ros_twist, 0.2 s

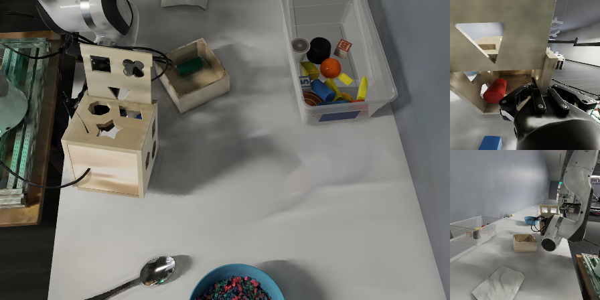R 279 -196 92, -19 -98 -4, -98 19 6, 11. Camera 533 -614 842, 3 45 -89, 100 -7 0

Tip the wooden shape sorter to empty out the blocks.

twist: {linear: {x: -0.015, y: -0.088, z: 0.026}, angular: {x: 0.75, y: -0.15, z: -0.07}}
gripper: {position: 0.000}
